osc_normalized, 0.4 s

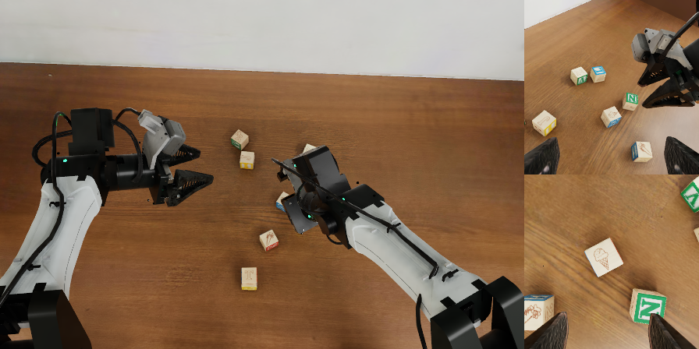R 359 -41 108, 40 22 -89, 52 -85 2, 50. L 370 147 225, 33 -85 -41, -85 -45 26, 68. Camera 37 26 906, 43 1 -90, 5 -100 1

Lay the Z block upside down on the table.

[0.306, -0.188, -0.037, -0.002, 0.000, 0.253, -0.01, 0.000, 0.000, 0.000, 0.000, 0.000, 0.000, -0.35]
